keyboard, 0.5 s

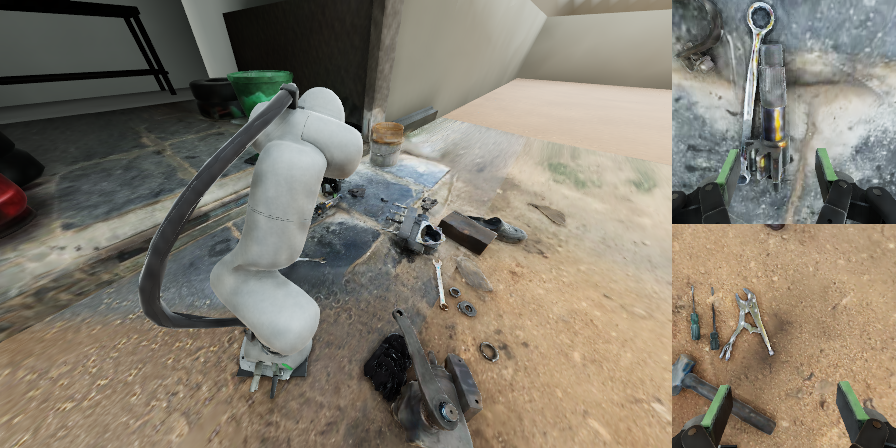R 151 311 -574, 46 89 0, 1 0 -100, 90. L -36 567 836, -1 100 3, 78 3 -63, 70. Camera 714, 0 69 73, 100 0 0

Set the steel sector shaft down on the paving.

L> a2 f2 w2
